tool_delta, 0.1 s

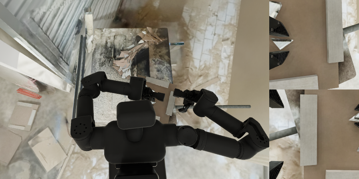R 318 1126 261, -17 98 5, 28 0 96, 108. L 116 1143 262, 32 94 -11, -30 -1 -95, 35. Camera 1164, -1 95 30, 100 1 0

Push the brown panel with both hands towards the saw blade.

R500500500500500500500 L508501478500500500501
